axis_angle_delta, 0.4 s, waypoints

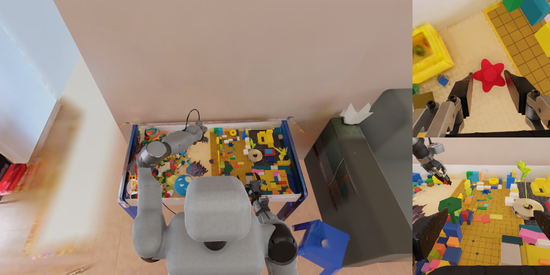R 413 -199 155, 95 16 -27, 16 -99 -2, 100. L 726 36 29, 40 -17 -90, -39 -92 0, 38. Camera -160 21 1337, 57 0 -82, -2 -100 -1

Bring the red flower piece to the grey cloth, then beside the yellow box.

left position: 0.1 0.1 -1.4; rotation: 0.83 0.39 0.40 0.2; gripper: 2.2
